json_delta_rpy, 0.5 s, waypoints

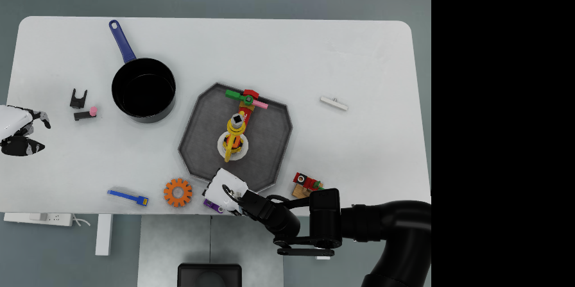R 270 -19 14, -34 13 -93, 52 85 -6, 36, tips -54 109 197, -55 181 186, -64 128 153, -84 130 144, -104 131 134. L 401 388 149, -11 -63 -77, 98 -17 0, 39, tips 39 122 193, 43 186 194, 56 131 159, 76 135 150, 96 137 141. Camera 181 -6 993, 24 0 -97, 2 -100 0

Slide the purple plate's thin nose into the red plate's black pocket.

{"right": {"position": {"x": 12.5, "y": 29.4, "z": -18.3}, "rotation": {"roll": 2.5, "pitch": -2.8, "yaw": 1.2}, "grip": 0.42, "thumb": {"thumb_x": 0.0, "thumb_y": 0.7, "thumb_z": 0.0}}, "left": {"position": {"x": 0.0, "y": 0.0, "z": -0.1}, "grip": 0.47, "thumb": {"thumb_x": 0.0, "thumb_y": 0.1, "thumb_z": 0.0}}}
